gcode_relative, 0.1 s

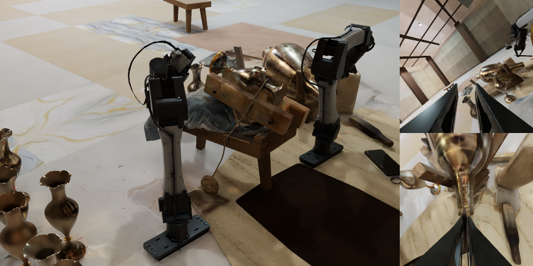R 126 -554 238, 55 -9 -83, -45 -87 -20, 9. L 356 10 397, 18 -92 34, -74 -35 -58, 32. Camera -745 899 851, 67 -57 -47, -65 -76 0

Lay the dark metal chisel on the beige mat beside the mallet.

T1 G91 G1 X-8.1 Y-10.8 Z-5.5 A0.5 B1.6 C-0.4 S0.0
T2 G91 G1 X0.0 Y0.0 Z0.0 A0.0 B0.0 C0.0 S32.3
